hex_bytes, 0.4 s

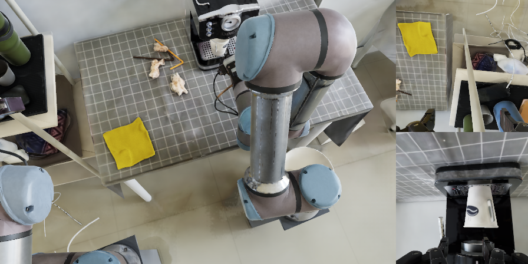R 126 846 612, -10 25 96, -99 0 -11, 50. L -431 585 265, -17 88 45, -94 -1 -33, 88. Camera 1743, 0 93 36, 100 0 0

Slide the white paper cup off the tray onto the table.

8EE8C683E84C8AD8016E4800800800800800800000
